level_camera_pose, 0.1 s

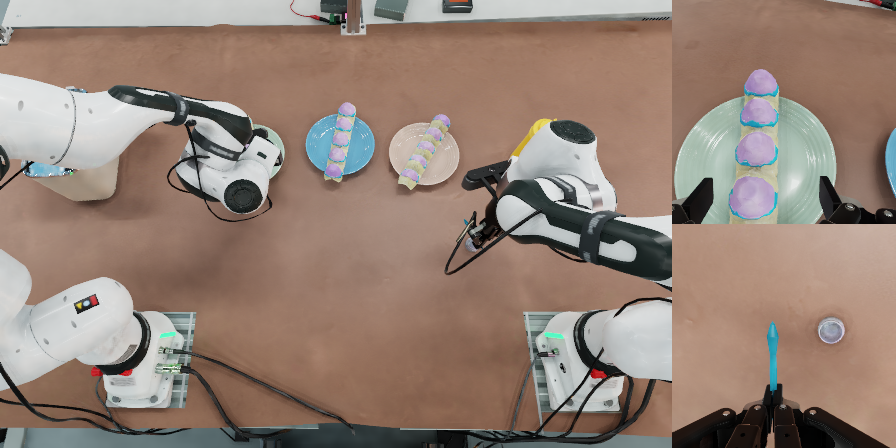R 309 895 251, -15 96 -24, 91 23 35, 4. L -239 953 506, -15 75 64, 97 -1 25, 88. Camera 1046, -2 95 32, 100 2 0
R577724313485596476591523535004 L440738377485575564597499525088

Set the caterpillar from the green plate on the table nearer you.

R577724313485596476591522535000 L437737376483574565597500525088
